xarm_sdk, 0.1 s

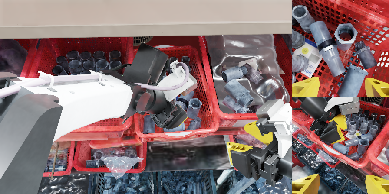R 249 -179 187, 67 56 -48, 63 -78 -2, 52. L 385 -67 90, 30 -55 -78, -86 -51 2, 51. Camera 50 14 616, 58 -2 -82, -3 -100 0
right.set_servo_cartesian([249.0, -178.8, 187.1, -177.6, -61.3, 37.1])
right.set_gripper_position(474)
left.set_servo_cartesian([385.1, -66.7, 90.0, 178.2, -39.1, -58.3])
left.set_gripper_position(463)

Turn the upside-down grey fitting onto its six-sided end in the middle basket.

right.set_servo_cartesian([248.7, -178.7, 186.8, -177.6, -61.3, 37.1])
left.set_servo_cartesian([406.7, -99.2, 74.3, 179.2, -40.0, -63.4])
left.set_gripper_position(454)
